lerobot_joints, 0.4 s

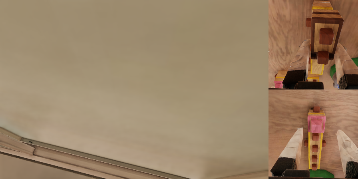R joints 33 115 -59 -23 -38 100, 247 -167 85, 3 -17 -99, -99 -13 0, 49. L joints -63 148 -74 -25 52 131, 23 -50 93, -1 0 -100, -4 100 0, 31. Camera 521 97 952, -45 -9 -89, -19 98 0
{"right_j1.pos": 33.4, "right_j2.pos": 114.8, "right_j3.pos": -58.6, "right_j4.pos": -23.5, "right_j5.pos": -38.0, "right_j6.pos": 99.9, "right_grip.pos": 49, "left_j1.pos": -63.0, "left_j2.pos": 148.0, "left_j3.pos": -74.3, "left_j4.pos": -25.0, "left_j5.pos": 52.2, "left_j6.pos": 130.6, "left_grip.pos": 31}

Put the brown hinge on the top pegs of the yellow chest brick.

{"right_j1.pos": 33.4, "right_j2.pos": 114.8, "right_j3.pos": -58.6, "right_j4.pos": -23.5, "right_j5.pos": -38.0, "right_j6.pos": 99.9, "right_grip.pos": 50, "left_j1.pos": -62.4, "left_j2.pos": 148.4, "left_j3.pos": -74.8, "left_j4.pos": -26.1, "left_j5.pos": 51.3, "left_j6.pos": 132.9, "left_grip.pos": 0}
